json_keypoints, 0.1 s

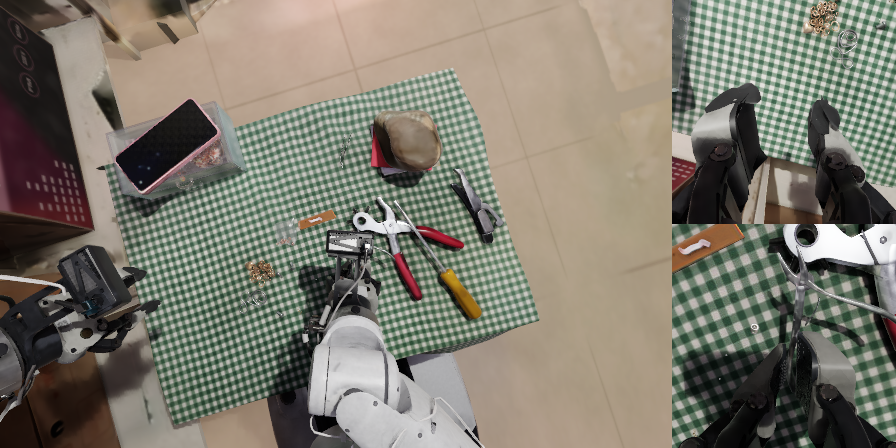R 315 -80 53, 47 -19 -86, -36 -93 0, 6. L 379 211 208, 13 -48 -86, -97 -26 0, 30. Camera 374 -71 683, 3 0 -100, -29 -96 -1
{"right": {"points": [258.5, -57.7, 155.7, 320.2, -68.1, 52.5, 310.7, -92.4, 52.6]}, "left": {"points": [362.9, 269.6, 311.6, 354.8, 204.9, 207.8, 403.2, 218.1, 207.9]}}

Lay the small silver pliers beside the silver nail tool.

{"right": {"points": [260.0, -56.0, 162.9, 323.6, -68.1, 61.3, 316.7, -86.9, 61.2]}, "left": {"points": [363.3, 269.5, 311.8, 355.0, 204.8, 208.0, 403.5, 217.9, 208.1]}}
